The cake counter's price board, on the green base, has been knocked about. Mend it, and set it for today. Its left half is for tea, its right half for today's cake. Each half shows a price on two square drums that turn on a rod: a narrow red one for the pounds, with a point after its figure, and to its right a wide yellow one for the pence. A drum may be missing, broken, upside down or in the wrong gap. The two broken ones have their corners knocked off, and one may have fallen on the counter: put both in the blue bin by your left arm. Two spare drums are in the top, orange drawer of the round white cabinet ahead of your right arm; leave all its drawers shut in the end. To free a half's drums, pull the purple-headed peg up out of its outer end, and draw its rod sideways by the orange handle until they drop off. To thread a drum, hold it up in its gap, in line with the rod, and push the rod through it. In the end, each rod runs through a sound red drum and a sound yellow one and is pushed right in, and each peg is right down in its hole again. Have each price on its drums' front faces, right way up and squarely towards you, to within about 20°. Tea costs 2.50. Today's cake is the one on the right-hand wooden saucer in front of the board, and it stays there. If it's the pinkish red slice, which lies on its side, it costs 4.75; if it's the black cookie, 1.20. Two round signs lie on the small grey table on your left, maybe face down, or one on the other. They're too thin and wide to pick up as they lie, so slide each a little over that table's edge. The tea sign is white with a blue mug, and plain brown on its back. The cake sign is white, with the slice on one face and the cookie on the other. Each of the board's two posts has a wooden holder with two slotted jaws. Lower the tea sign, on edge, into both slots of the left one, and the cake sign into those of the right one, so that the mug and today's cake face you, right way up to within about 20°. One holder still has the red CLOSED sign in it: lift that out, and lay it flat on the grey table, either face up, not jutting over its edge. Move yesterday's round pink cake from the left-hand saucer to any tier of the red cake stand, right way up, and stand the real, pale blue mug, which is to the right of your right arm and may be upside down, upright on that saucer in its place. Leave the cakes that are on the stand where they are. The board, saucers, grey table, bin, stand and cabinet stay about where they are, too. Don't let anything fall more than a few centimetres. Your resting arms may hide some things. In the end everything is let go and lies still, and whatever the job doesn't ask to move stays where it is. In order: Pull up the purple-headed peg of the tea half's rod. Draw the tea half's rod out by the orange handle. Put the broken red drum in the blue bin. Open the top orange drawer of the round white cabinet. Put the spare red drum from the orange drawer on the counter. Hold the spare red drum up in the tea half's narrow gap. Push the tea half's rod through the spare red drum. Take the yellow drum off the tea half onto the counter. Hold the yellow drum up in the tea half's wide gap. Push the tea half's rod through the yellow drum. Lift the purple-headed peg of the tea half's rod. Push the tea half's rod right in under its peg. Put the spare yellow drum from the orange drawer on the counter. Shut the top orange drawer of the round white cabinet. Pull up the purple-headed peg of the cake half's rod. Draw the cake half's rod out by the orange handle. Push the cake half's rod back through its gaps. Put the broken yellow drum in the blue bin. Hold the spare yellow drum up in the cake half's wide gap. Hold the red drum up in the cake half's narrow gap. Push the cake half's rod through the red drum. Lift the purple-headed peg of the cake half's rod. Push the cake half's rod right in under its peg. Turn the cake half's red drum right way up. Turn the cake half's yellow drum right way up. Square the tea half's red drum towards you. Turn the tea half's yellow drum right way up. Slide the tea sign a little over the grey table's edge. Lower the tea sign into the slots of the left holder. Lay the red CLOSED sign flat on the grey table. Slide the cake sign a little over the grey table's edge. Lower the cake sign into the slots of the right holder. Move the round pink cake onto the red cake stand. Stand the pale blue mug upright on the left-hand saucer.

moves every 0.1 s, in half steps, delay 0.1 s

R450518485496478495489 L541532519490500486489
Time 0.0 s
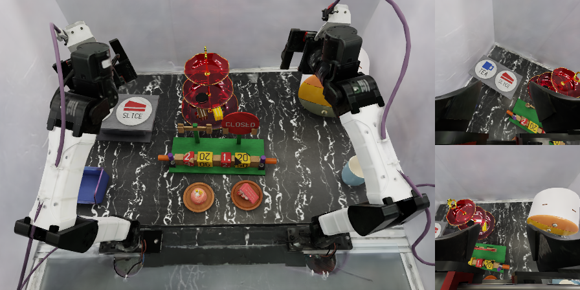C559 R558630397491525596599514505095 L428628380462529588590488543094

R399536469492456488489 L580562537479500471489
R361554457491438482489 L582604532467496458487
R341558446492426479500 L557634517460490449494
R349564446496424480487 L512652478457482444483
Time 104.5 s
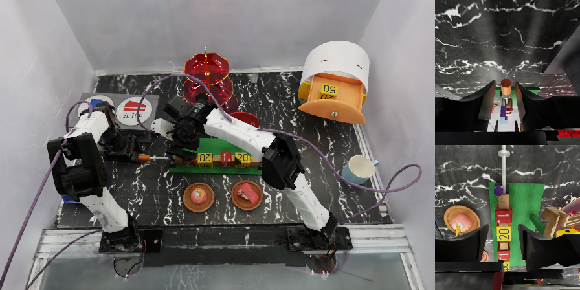C559 R473709366458591505504497600061 L425727367510599498504501600036

R566490499494502495506 L474544503495502497500
R562496497497500497505 L476544503495502497500
R542504500498500501500 L484534501
R521512507 L490522501
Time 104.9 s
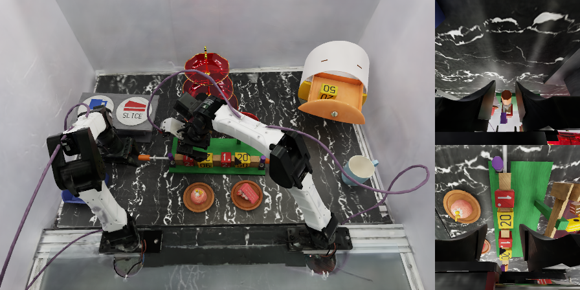C559 R483709365462593502505500600066 L422731368511599497504503600036

R512520505501498502500 L494516500
R510520505 L495516497
R507512508 L495516497
R509510508 L495516497
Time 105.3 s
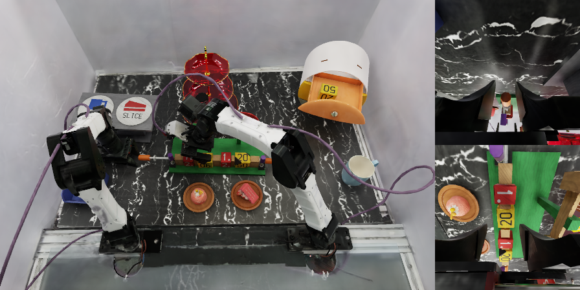C559 R485714365463593501505501600066 L422732368511599497505502600036

R509504508 L497514497
R509500508502500506500 L499510496
R506498507 L501504498
R504496505
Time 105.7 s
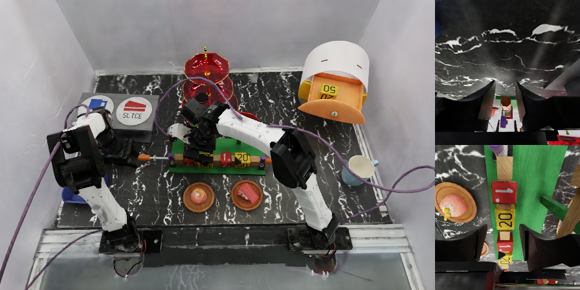C559 R486717365463593500505502600066 L421733368511599496505503600036

R504494505 L501502498498500499492
R502488506 L501502498498500499492
R501488504 L501502498498500499484
R503488503 L501498498500500500484
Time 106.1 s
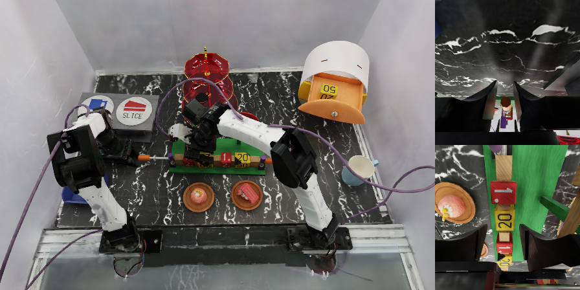C559 R486718365463593500505501600066 L421734368512599495505504600026

R503488503 L502498499500500500484
R503488503 L502498499500500500491
R501492504 L502498499500500500495
hold
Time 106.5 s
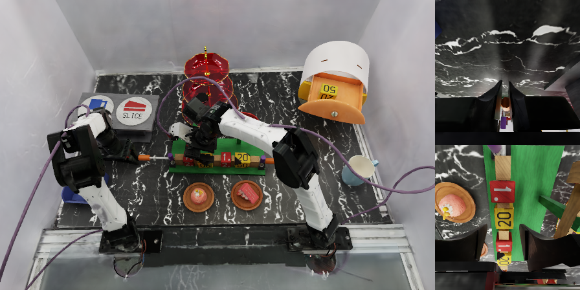C559 R486716366461592501505501600066 L421734368512599495505504600006

hold
R499504498
R501504498
R501504498
hold
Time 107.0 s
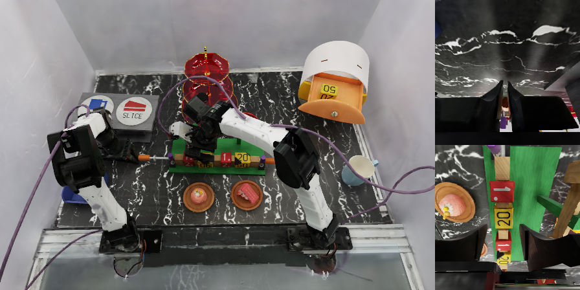C559 R486716366461592501505501600066 L421734368512599495505504600005

hold
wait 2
R498520501
R498536501
R498542501
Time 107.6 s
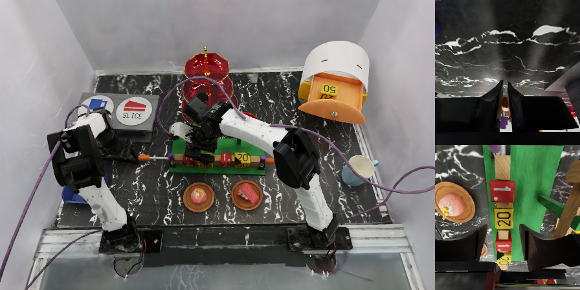C559 R487718365461592501505501600066 L421734368512599495505504600005

R497540503
R493534506
R492532507
R493530504
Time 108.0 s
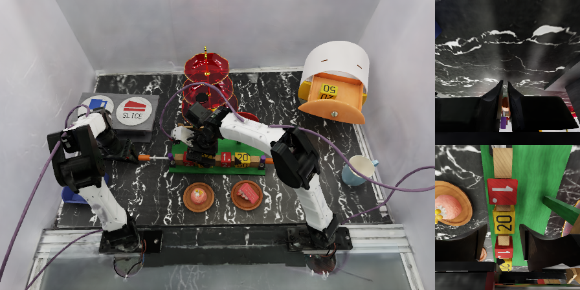C559 R487722365461592501505501600066 L421734368512599495505504600005

R495528504
R497532503
R498534501
R498536501
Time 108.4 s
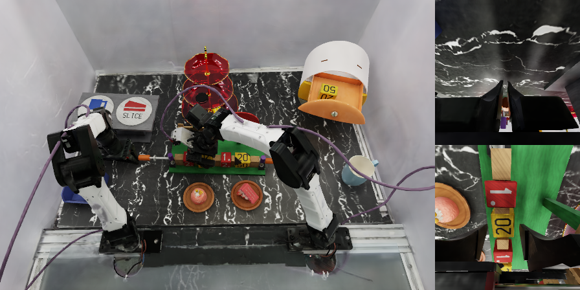C559 R487724366460592502505500600066 L421734368512599495505504600005

R498532501
R500528500
R500524500
R500526500496500495500
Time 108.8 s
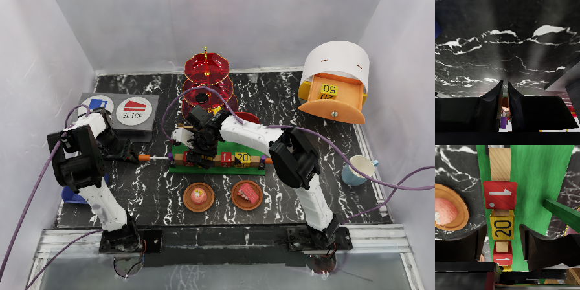C559 R486725366460591502505499600066 L421734368512599495505504600005

R501524498496500495492
R502524499496500495492
R501524498496500495484
R500522500496500495484
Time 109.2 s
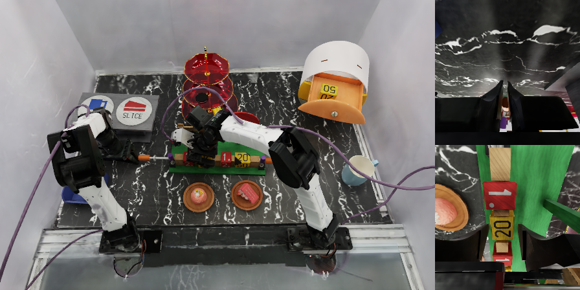C559 R486726366460592502505500600056 L421734368512599495505504600005

R500514500497500497484
R498502501499500498484
R497492503502500501484
R497492503502500501484
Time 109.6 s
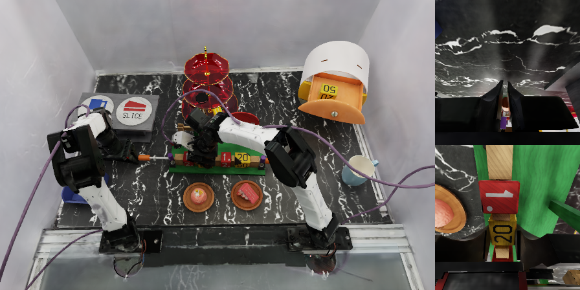C559 R487729365462593500505502600043 L421734368512599495505504600005

R497492503502500501492
R497492503501500502492
R497492503501500502492
R499492502
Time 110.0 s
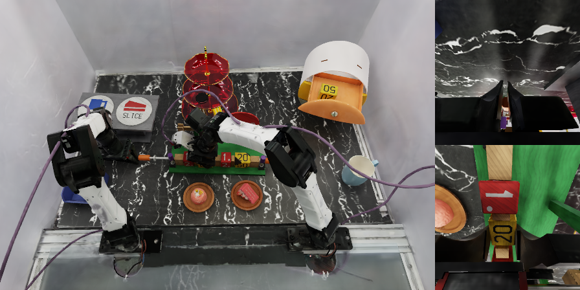C559 R487729366462592501505501600043 L421734368512599495505504600005

R500496500
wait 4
R500480500503500503490
R500464500506500507490
R499444498509500510490
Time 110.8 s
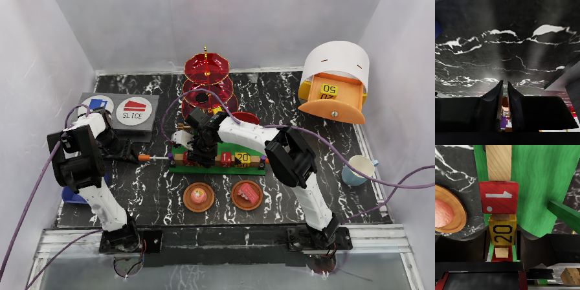C559 R487729366462592501505501600043 L421734368512599495505504600005

R501422498512500513490
R501396498516500518490
R501380498519500522490
R536372481520492517490
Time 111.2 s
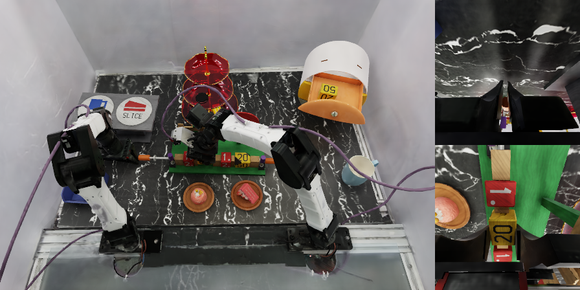C559 R487719366457590505505497600043 L421734368512599495505504600005

R572374467519482509490
R608390450516476499490
R629410444515472494490
R642448436514470490490
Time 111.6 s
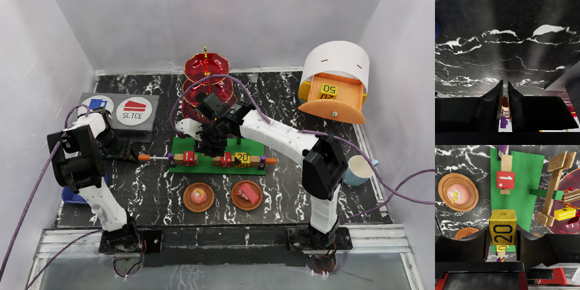C559 R497698362451587511497486599043 L421734368512599495505504600005

R648480430511470486490
R654508426511468486490
R652520429513468488490
R647536432514466490490
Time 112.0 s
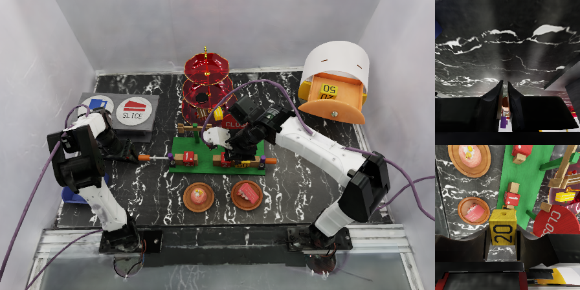C559 R520695352455589510483480597043 L421734368512599495505504600005

R639548435514464490490
R626572439514464490490
R616592441512464490490
R599610446507464490490
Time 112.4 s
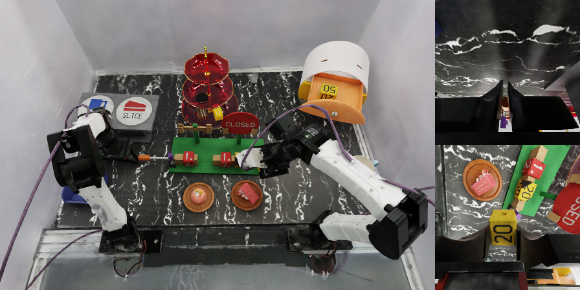C559 R542703342457590512470474592043 L421734368512599495505504600005

R585616455504464491490
R561612466491468490490
R543606475483470490490
R522592483472476491490
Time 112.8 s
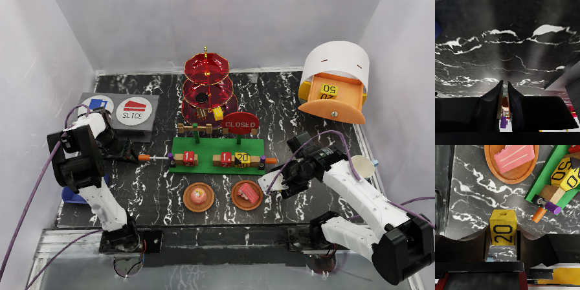C559 R556718336463593504458479588043 L421734368512599495505504600005

R510588485464482490490
R504572484464488490490
R502558485469494492490
R499532490480498497490
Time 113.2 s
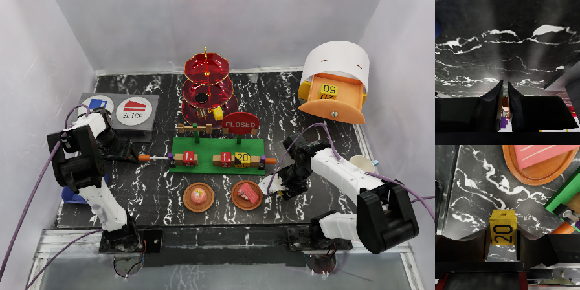C559 R557730335469594484451499587043 L421734368512599495505504600005

R498512494492500500490
R496502495
R498502492
R500502492
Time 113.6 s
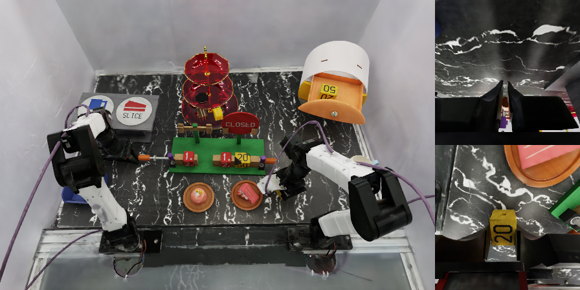C559 R557731336470594483451500587043 L421734368512599495505504600005

R499502490
R499502490
R500502492
R502502491
R502502493
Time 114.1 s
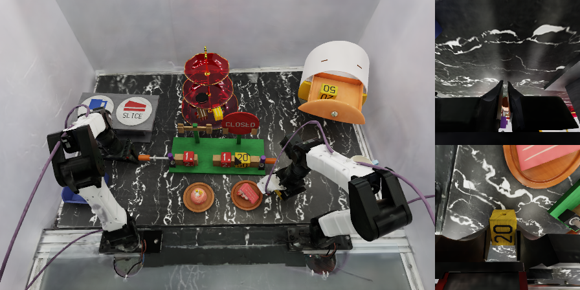C559 R557731336469593482451500587043 L421734368512599495505504600005

R502502493
R504502493
R504502493
R504502493
R502502493
R503502495
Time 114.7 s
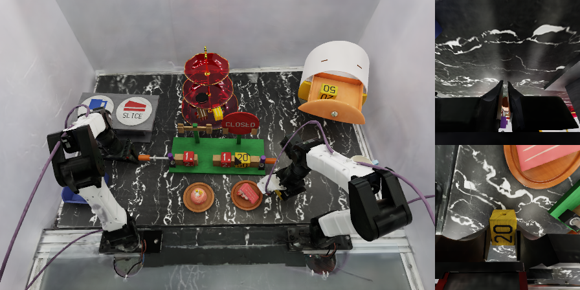C559 R557731335469593482451501587042 L421734368512599495505504600005

R503502495
R501502496
R501502498
hold
hold
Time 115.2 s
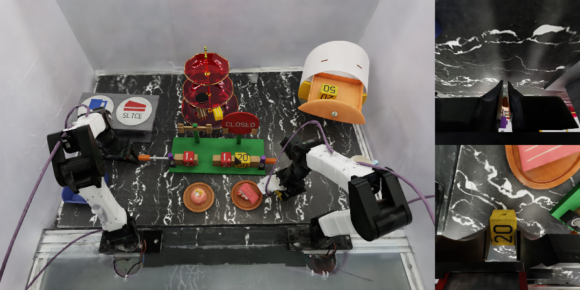C559 R557731335469593481451501587042 L421734368512599495505504600005

hold
R500502500498500501528
R500500500500500500528
R500500500500500500523
hold
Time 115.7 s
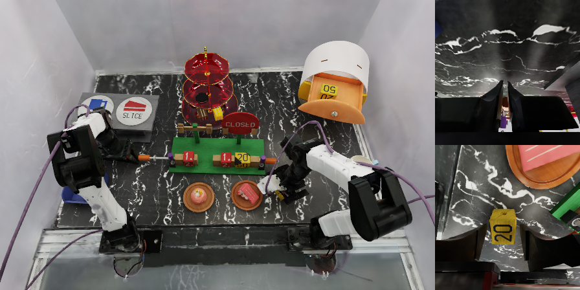C559 R557731335469593481451501587069 L421734368512599495505504600005

hold
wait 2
R501468502526498509500
R499434502554498520500
R501410504567508524500
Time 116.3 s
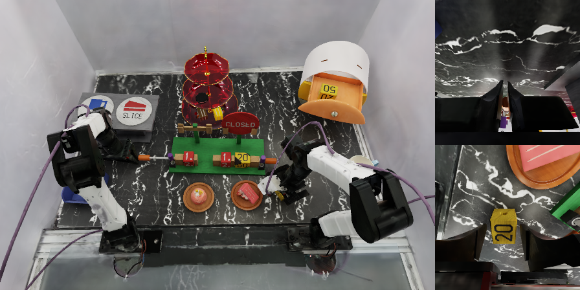C559 R557729334466593489451493587069 L421734368512599495505504600005

R504402505567518524500
R513430496533540513500
R521460488504560507500
R533480484477582500500
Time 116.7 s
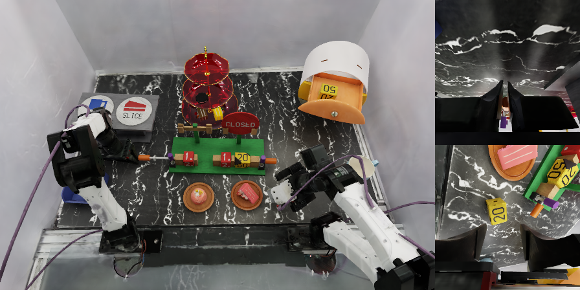C559 R558714333455587522465460585069 L421734368512599495505504600005

R539486483463596496500
R542478488461608495500
R543474490459614495500
R540478488463618494500
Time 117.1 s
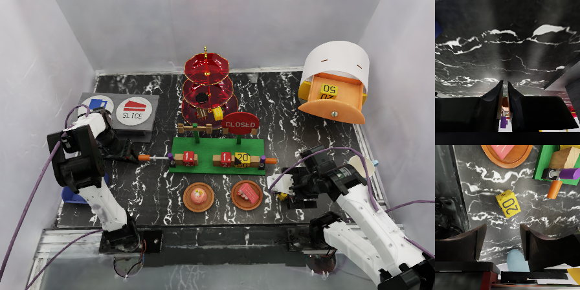C559 R563714329466592519506481598069 L421734368512599495505504600005

R540480486467620493500
R530484487472624491500
R520484490478626490500
R502488493486626487500
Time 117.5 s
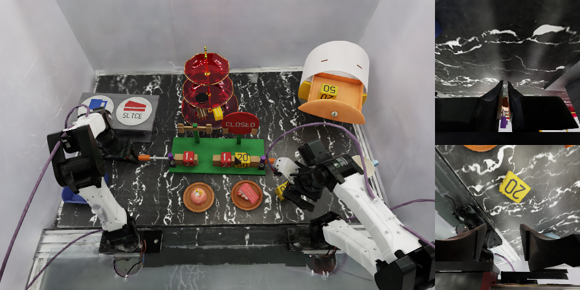C559 R567714324480597514557500582069 L421734368512599495505504600005

R488492495490628486500
R478496502498628486500
R474498510504634484500
R474500526514636483500
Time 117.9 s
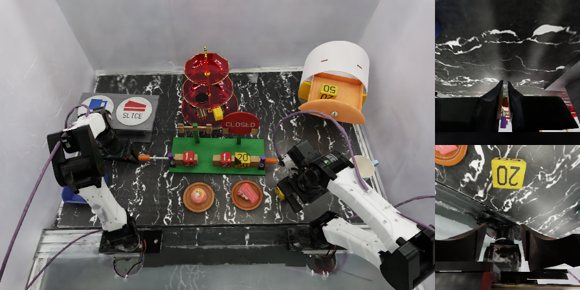C559 R565715319495599510591500540069 L421734368512599495505504600005

R474500539520636484500
R477500557529634483500
R481500570535632484500
R482502582544630485500
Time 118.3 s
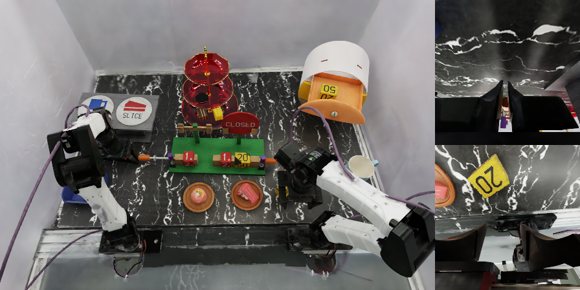C559 R562717320512599509598490481069 L421734368512599495505504600005

R482504589548626486500
R482504595554624486500
R481502599558622485500
R487498583550590487500
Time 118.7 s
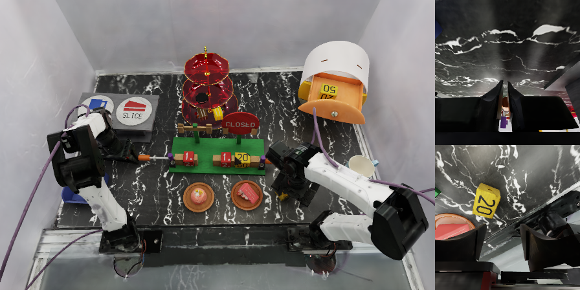C559 R560720328528595511570488429069 L421734368512599495505504600005

R492492565541556490500
R497486549532528495500
R498484542524514495500
R499484538521506494500
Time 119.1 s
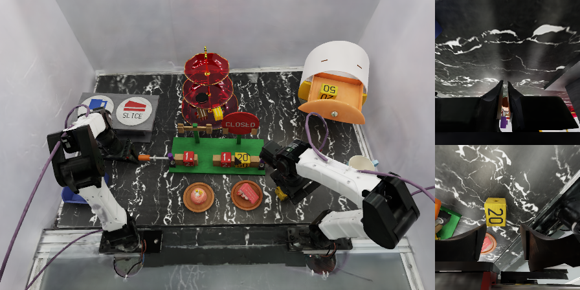C559 R559721331533593513551494414069 L421734368512599495505504600005

R498484536519502494500
R499488532515500494500
R502494520509498495500
R503498512505498496500
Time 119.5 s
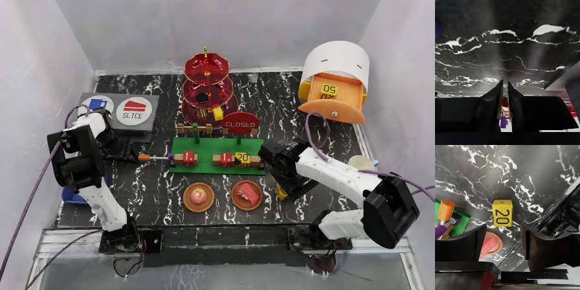C559 R558719336535592519549499413069 L421734368512599495505504600005

R503500503
hold
hold
hold
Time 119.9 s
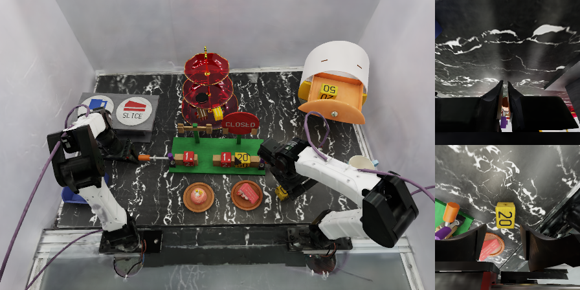C559 R559719336536591521550500413069 L421734368512599495505504600005

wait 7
R501520496498498501494
R503536495498498501494
R505544494498500501495
R501542498
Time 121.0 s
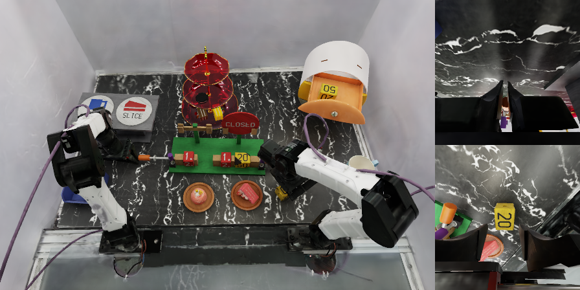C559 R560722336536591520550499414064 L421734368512599495505504600005

R497536503
R497534503
R498534501
R501532498
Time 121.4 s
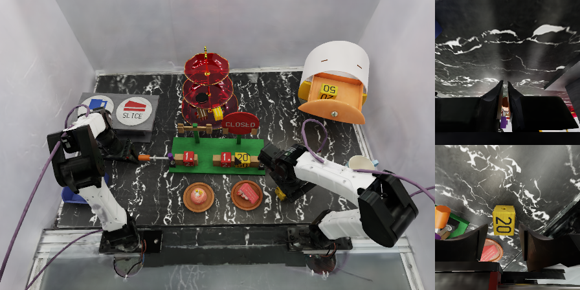C559 R559726336535591522550501414064 L421734368512599495505504600005

R501530498
R501528498
R501530498
R503524495
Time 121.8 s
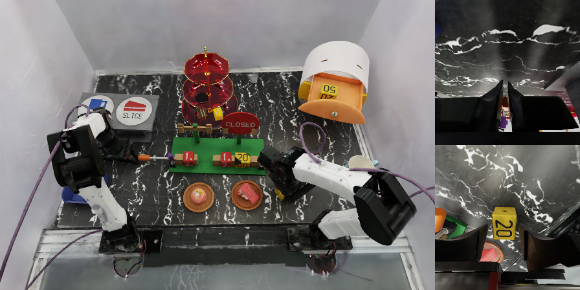C559 R559729336535591522550502414064 L421734368512599495505504600005

R503518495
R503514495
R503512495
R504512493
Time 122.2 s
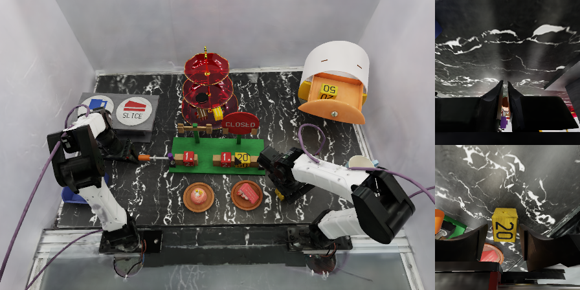C559 R559730337534591522550502414064 L421734368512599495505504600005

R506512492495500497492
R504510493495500497492
R503506495498500499484
R499502498498500501484
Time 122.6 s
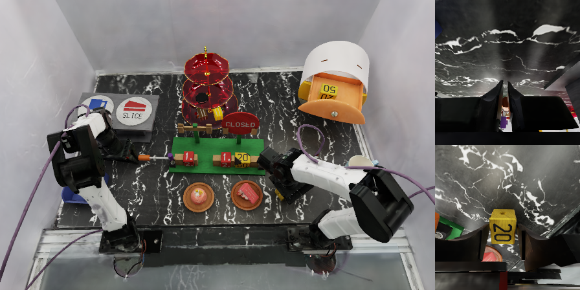C559 R559731336536591521550500414053 L421734368512599495505504600005

R500500500498500501484
R500500500498500501484
R499500498498500501484
R499500498500500500492
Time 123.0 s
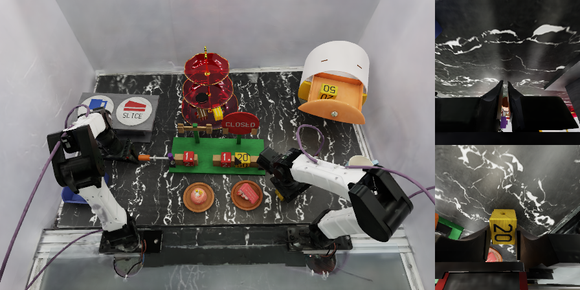C559 R559731336535591521551500414042 L421734368512599495505504600005

R499500498500500500492
R499500498498500501492
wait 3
R499478498
R499456498
R496430501500494500490
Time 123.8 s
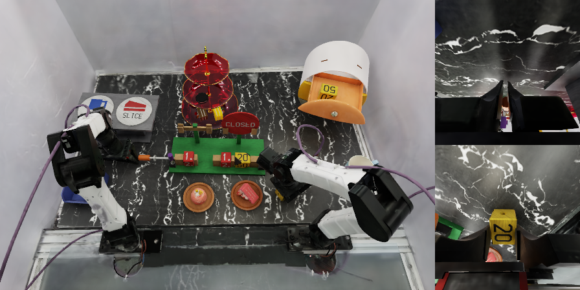C559 R559731335536592519551498414042 L421734368512599495505504600005

R490408509504490501490
R480402516508472500490
R473404516508456498490
R462414519509432495490
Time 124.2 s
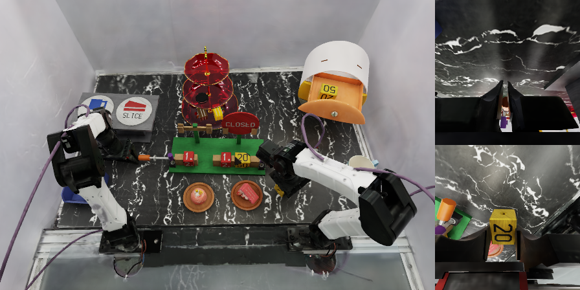C559 R556719337532592523559500419042 L421734368512599495505504600005

R453418526510416493490
R444424535515402494490
R436426544517392495490
R428432552520388496490
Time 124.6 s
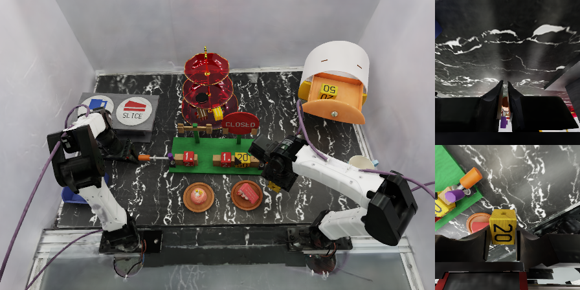C559 R549712338523592532584498446042 L421734368512599495505504600005

R417434557523384500490
R403442559521382502490
R394450558522380504490
R388456560520380505490
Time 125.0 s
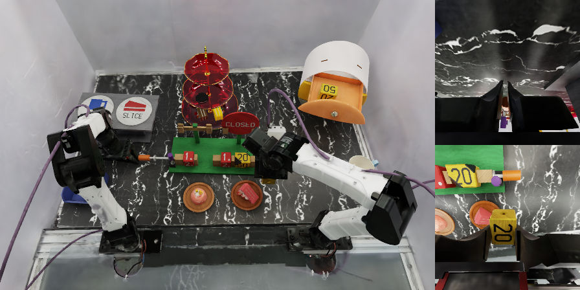C559 R538706343501591542600496505042 L421734368512599495505504600005

R384458559521378507490
R378454560522378510490
R376452561520376513490
R374452561521378515490
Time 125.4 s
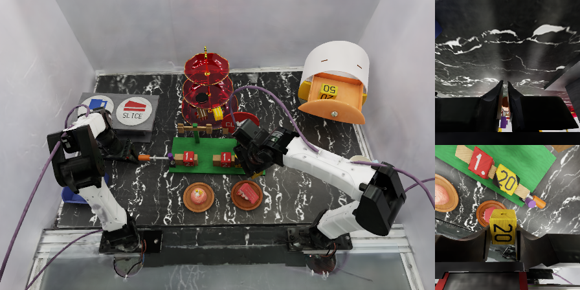C559 R525705348479591535581496558042 L421734368512599495505504600005

R374452561521380515490
R370462563521390515490
R366468564519398515490
R364486562517414516490
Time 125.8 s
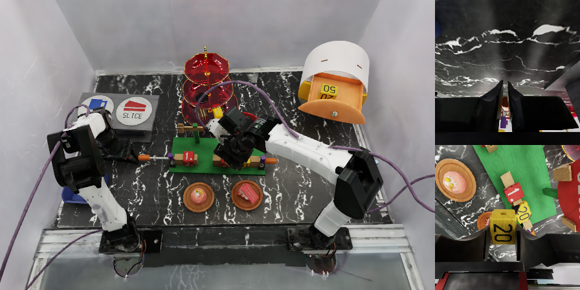C559 R509704355463591520540496592042 L421734368512599495505504600005

R365500560513428515490
R383516549510446512490
R393524541507460508490
R424522524504474507490
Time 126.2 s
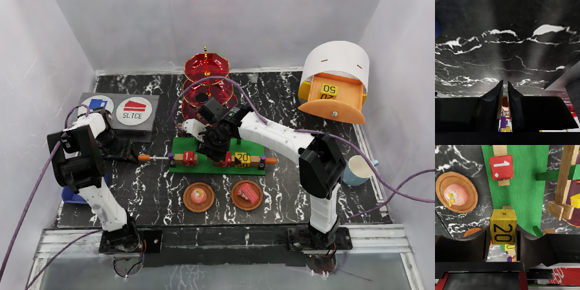C559 R494712364459591509512496599042 L421734368512599495505504600005

R446516514502484506490
R465496508503490510490
R470478511506494513490
R472474510506496513490
